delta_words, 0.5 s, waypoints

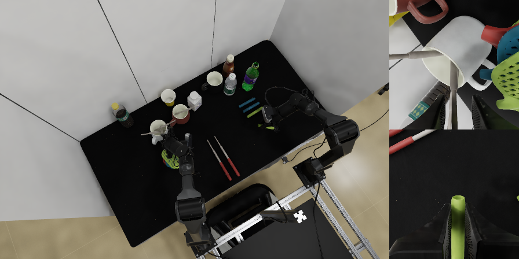R 308 1252 403, -56 79 -24, -13 20 97, 13. L -163 1223 331, -51 69 51, -7 56 -83, 25. Camera 1362, -1 96 29, 100 1 0

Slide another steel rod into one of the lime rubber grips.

R right 0 tipaway 0 close 13 L right 3 down 1 away 3 tipaway 1 tipright 1 close 6
